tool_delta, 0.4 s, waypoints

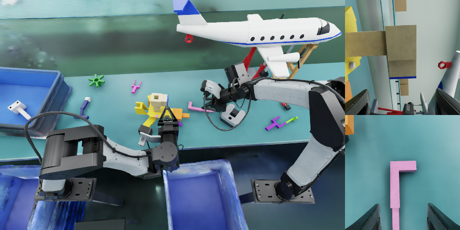R 140 658 433, -65 74 18, 23 -4 97, 46. L -24 564 321, -7 -1 100, 3 -100 0, 64. Camera 714, -1 87 49, 100 1 0

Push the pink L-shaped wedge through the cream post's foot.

R490492532504497502501 L500500500500500500501
